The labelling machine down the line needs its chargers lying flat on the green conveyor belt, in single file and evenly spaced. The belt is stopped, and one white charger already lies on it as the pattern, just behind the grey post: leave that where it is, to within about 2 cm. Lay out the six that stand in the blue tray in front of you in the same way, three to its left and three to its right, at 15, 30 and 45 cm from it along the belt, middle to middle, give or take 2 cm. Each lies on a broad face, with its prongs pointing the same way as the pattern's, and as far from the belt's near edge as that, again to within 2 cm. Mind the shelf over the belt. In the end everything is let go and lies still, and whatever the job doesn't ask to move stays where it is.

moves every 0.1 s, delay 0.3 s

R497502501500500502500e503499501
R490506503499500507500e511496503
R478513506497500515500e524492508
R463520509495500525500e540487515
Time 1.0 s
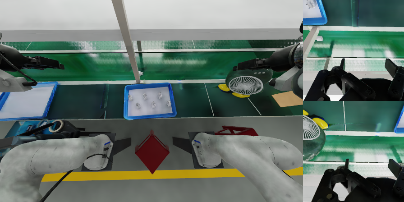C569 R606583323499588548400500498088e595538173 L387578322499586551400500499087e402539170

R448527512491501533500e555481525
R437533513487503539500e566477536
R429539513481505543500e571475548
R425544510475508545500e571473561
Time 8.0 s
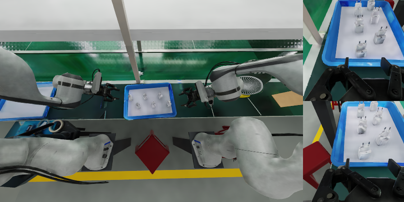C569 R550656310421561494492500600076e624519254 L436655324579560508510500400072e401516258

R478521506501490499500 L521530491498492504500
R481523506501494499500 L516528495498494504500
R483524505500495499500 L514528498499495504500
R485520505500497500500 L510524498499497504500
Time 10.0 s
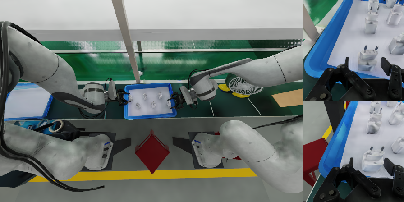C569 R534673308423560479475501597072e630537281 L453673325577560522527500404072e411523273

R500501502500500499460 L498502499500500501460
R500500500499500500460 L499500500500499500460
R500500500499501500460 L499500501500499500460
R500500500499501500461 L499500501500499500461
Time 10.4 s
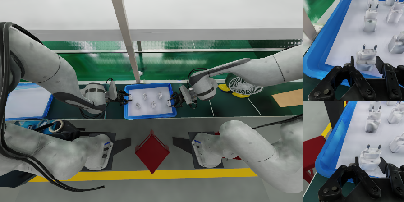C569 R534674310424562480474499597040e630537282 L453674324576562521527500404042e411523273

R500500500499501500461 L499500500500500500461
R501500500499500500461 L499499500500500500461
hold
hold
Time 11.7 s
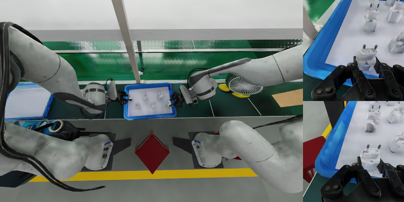C569 R534674310424561479474500597039e630537282 L453674324576562522528500404039e411523272

R499475506510493500490 L496480502499501504490
R498463511515489501490 L495470503499501506490
R496458523523482502490 L488461508498502509490
R496459531528477502490 L480456512497502511490
R493468541534473503490 L468461519496502515490
R489475548537470504490 L459467526496502518490
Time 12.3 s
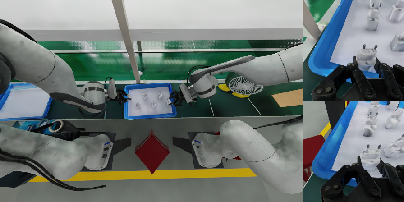C569 R532666315425563480464486592039e628533278 L448670328570568521526503403039e409519266

R486484550539468505490 L450482533496501521490
R482489551539467506490 L446494538496501522490
R479494550539467507490 L444509540495501523490
R478497550540468507490 L443519541494502524490
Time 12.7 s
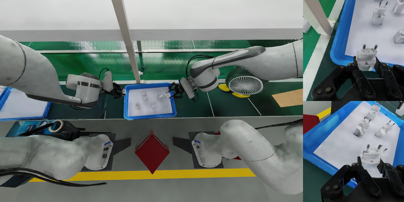C569 R531660328429568482444460572039e625531277 L437661335557580518522505403039e407516259

R477499548541469507490 L442525543494502526490
R476499547541469507490 L442529544495502528490
R476499544542469506490 L441526546497501529490
R476498544542469505490 L441523547499500530490
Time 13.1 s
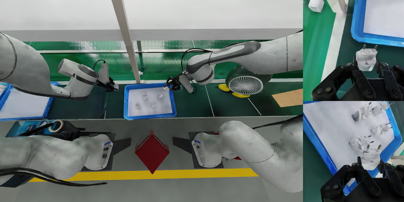C569 R527659342432572486428438530039e625535283 L419662346535592515518509402039e406517261

R476498543542469504490 L441518548503499530490
R476497542542469502490 L440515548505499531490
R476498543542469500490 L439513548507498531490
R476498543543469499490 L438511549508497531490
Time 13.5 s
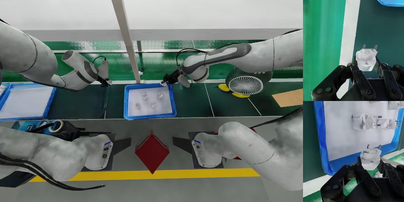C569 R522660354434575495427434481039e625541289 L399667360506599516512515402039e410522271

R475503546542468497490 L437509550508497531490
R474507548541467496490 L435508552507496531490
R472513554538465496490 L434507553503496530490
R470517560536463496490 L434507554499496530490
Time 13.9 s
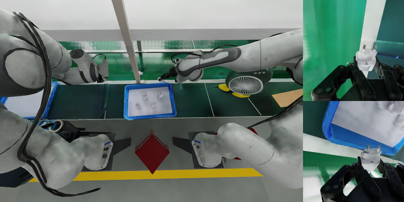C569 R517661365436577505439453437039e622547295 L381668373478595524507526404039e420530280

R469520565531462497490 L440511550492497527490
R469523567526461497490 L446514544485497525490
R473524560519466499490 L460517534480497520490
R477523554513471500490 L470517527478498516490
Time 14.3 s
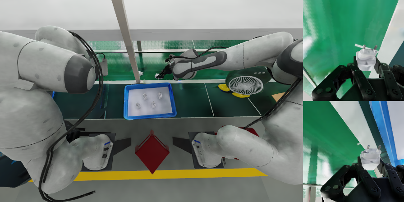C569 R510666378439579510465484408039e616556303 L363670385455586525502529404039e432545290

R482517539508480502490 L479513518480498512490
R486511529504487503490e495548513 L485509512482498509490
R490502520503492503490e500533507 L490504508488499506490
R491494515502495504490 L494501505492499504490
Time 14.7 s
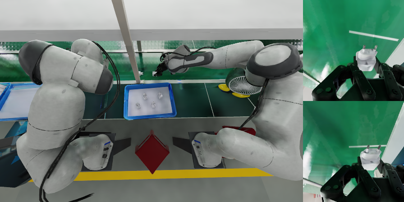C569 R505676391441581501494497400039e611570310 L355675392442581509500510401039e436560298

R493489512502498505490 L496499502495499502490
R494489509502499504490 L497498500495499502490
R495489507502499504490 L497497499496499501490
R495489506502499504490 L497497499496499501490
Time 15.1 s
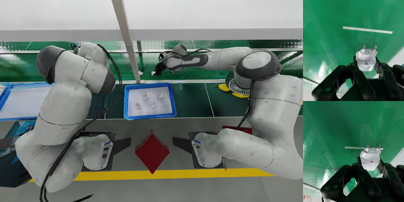C569 R504679394441581499500498400039e610578313 L353677395439579503500503400039e435565301

R495489506502499504490 L498497500497499501490
R497490504501498503490
R499492502
R500495500
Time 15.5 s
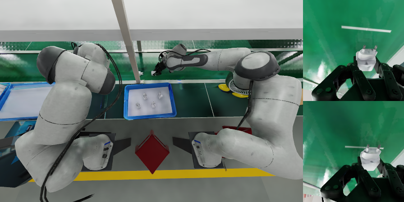C569 R503678395440580499500499400039e610579313 L352676394439579500501501400039e434566302

R500498499
hold
R499501498
hold
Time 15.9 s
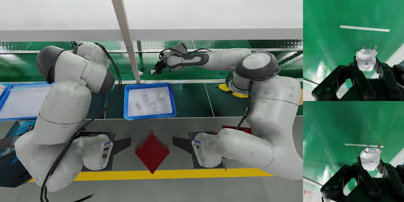C569 R503676396438579499501500400039e611580313 L352676395438579499501499400039e434566302

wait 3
R500503499 L500503500
R500506499 L500507500
R500508500 L500509500
R500510500 L500510500
R500509501501501500533e504512501 L500508501501500500533
R501507502501501500533e505512501 L499506502502500500533
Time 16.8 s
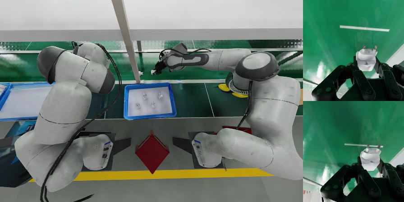C569 R502677395438579498501499400039e611581313 L352677394438579499501499400039e434566302

R501499503499503500533 L500500503505500499533
R502490504496506500526 L500495503508500498526
R504479501490512500517 L504487499513499497517
R506471497485517500508e513486495 L508480491517499495508
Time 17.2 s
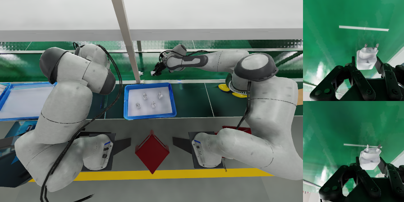C569 R502679395438579498503500400055e611582313 L352679394438578498500498400055e434567302

R511468488478523500500e518479492 L520475476518499493500
R516468480473527500500 L533472462518498492500
R520474471469530500500 L548476447514498490500
R521478464467532501500 L558481438510498488500
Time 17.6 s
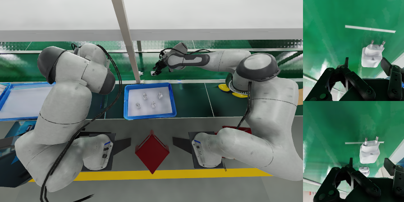C569 R502672395436576497490488401072e614581312 L352676396439579509498510401072e436563300

R521482460465533501500 L563486432505499484500
R520484459464534501500 L564489430501499480500
R520485459464535501500 L563489430496499474500
R519486459464536500500 L563488431493500469500
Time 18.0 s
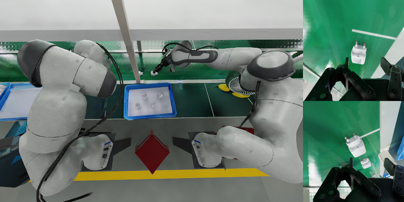C569 R505665389431572493464458417072e620576309 L366671385445581518498520402072e440551290

R519487460464536499500 L565488431491500465500
R520487460464536498500 L567486431490501462500
R520489461463534497500 L568484432491501460500
R521491461461533496500 L569483433493501460500
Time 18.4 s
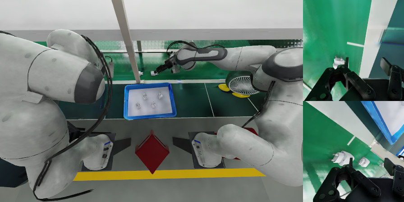C569 R509660380426566491445431452072e627570305 L383670369463592512503514401072e435536279

R521495462460531494500 L567482434497500460500
R521498463459530493500 L566483435499499461500
R520501462457529493500 L564484435501499463500
R521502461456528493500 L562485435502499464500
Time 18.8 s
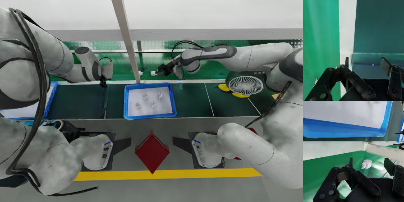C569 R512657371422562489438421499072e631563300 L401667354498600504507504400072e419523269

R522504459456527492500 L561484435503499465500
R523506459456527492500 L560483436504498465500
R524508458456528492500 L558484437504498466500
R524509457455528492500 L557486437504497467500
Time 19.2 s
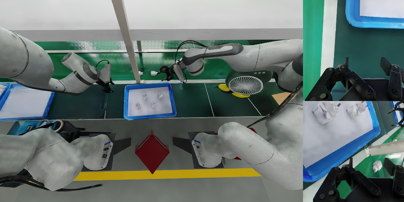C569 R514655362420558485443432546072e632557296 L421663339535594505509502400072e409516259

R526509453456527492500 L556489437503497469500
R528508450457527492500 L555492437503497471500
R530506447463523492500 L549495442503497474500
R531504444468520493500 L544498446502496477500
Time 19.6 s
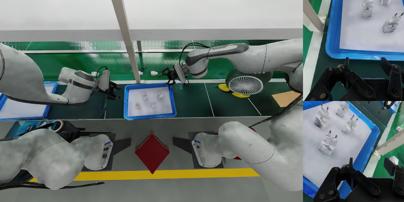C569 R518656352417553482458461582072e634552292 L440659324565576507510501401072e404514252

R528502448476515493500 L533500456502496483500
R526502454483511493500 L524502464501497489500
R520504467489507493500 L512506475500497495500
R515505478492505494500 L505507483499497498500
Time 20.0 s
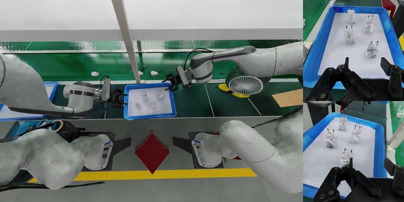C569 R523656339414548482474489596072e638547286 L455656310582556510511500401072e404513251

R511506487494504494500 L500509487
R508506491495503495500 L499509488
R508506493495503495500 L498510488
R508506493495503495500 L497510488
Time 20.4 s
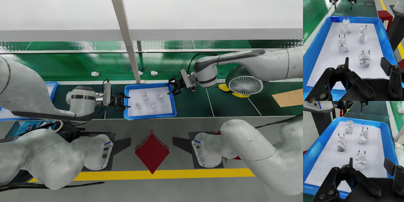C569 R526655333414549482477495597072e640544281 L459654307586551511512501401072e404513251

R507506494496503496500 L498510489
R506505496498502497500 L498507493
R504504498 L498504497
R502502500 L498502501
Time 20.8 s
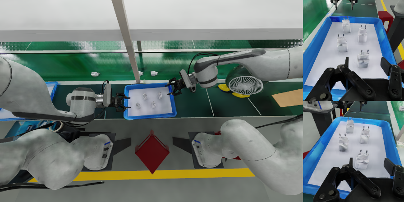C569 R527656332415550482479499598072e639543281 L459656304585551512514500401072e404514251

L498501502
L498500502
L499500502
hold
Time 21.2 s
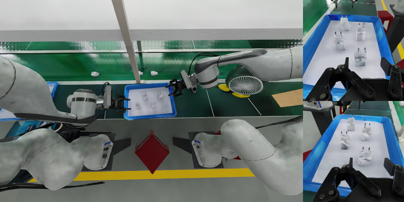C569 R528657331416552482480500598072e638541280 L458657303585551512514499401072e405514251

hold
hold
hold
hold
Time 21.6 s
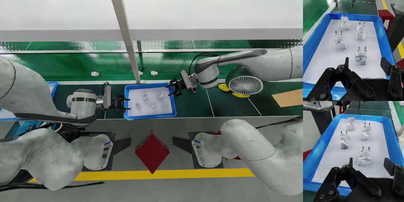C569 R528657331416552483480500598072e638541280 L458657304585552512514500401072e405514251

hold
hold
hold
hold
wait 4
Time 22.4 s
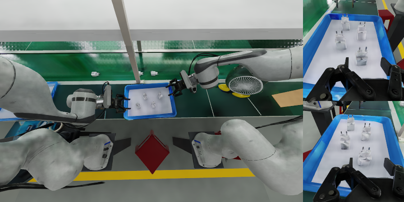C569 R528657331416551483480500598072e638541280 L458657304585552512514500401072e405514251

hold
hold
hold
hold
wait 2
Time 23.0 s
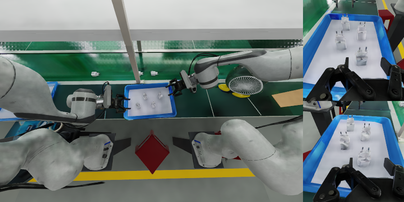C569 R528657331416551483480500598072e639542280 L458657304585552512514500401072e405514251

R495507499 L505507499500498500500
R490514498500499500500 L511514499500495500500
R482525496 L518525499500493500500
R478532495499498499500 L521534497500494501500
R477534495 L520537497500496501500
R481529498 L516533499
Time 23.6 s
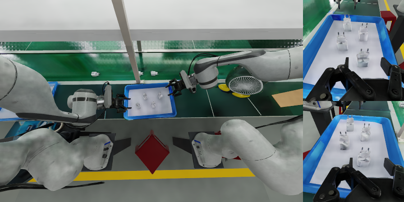C569 R527658331416551483480499598072e638544282 L461658305585551517519500402072e407514253

R485525500 L513529504
R489521501 L511525506
R492518501 L510522506
R493516500 L509519505
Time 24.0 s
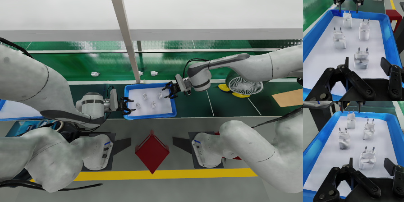C569 R520666329416551481478500598072e637550289 L466665303583552519523499403072e414517259

R494515500 L509518504
R494515500 L508516504
R496513500 L506513503
R496513500 L506513503
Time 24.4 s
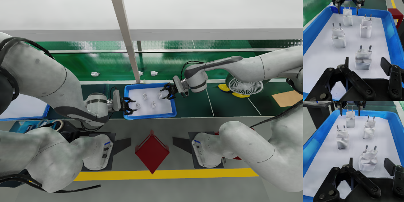C569 R518669329416551481479500598072e636554292 L468669304583552519523499403072e419520264

R496513500 L506513503
R497511500 L506511502
R498510500 L504510502
R500508501 L503508501
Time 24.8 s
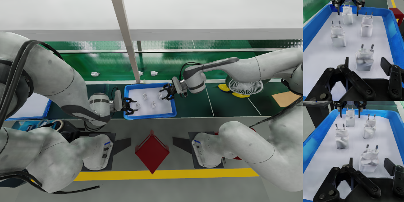C569 R516671328416551482479501598072e636556294 L469672305583553519523499403072e421522267

R501507501 L502507501
R501507501501499499460 L502506501501499499460
R501507500501499499460 L502505501501499499460
R501506500501499499460 L502505501501500499460
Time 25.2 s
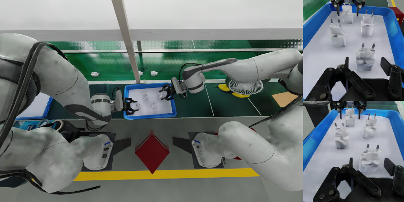C569 R516672328416550482479501598072e636557295 L470673305583553519523499403072e423523268

R500504500500499499460 L501504501501500499460
R500502500500499499460 L500503501500500500460
R500501500500499499460 L499501501500500500460
R500500500500500499461 L499501501500500500461
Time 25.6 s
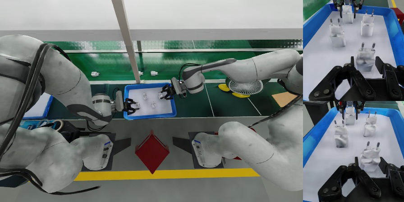C569 R516674328416551481478500598041e635557295 L471674305583552520523500403041e423523269

R501500500499500500461 L499501501500500500462
R501500500499500500461 L499501501500500500461
hold
hold
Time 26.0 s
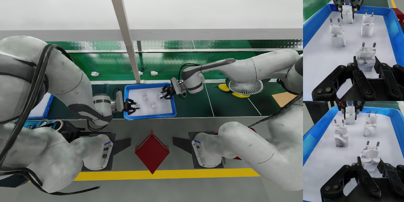C569 R516674329416551481478499597039e635557295 L471674305584551520523500403039e424524270

hold
hold
hold
hold
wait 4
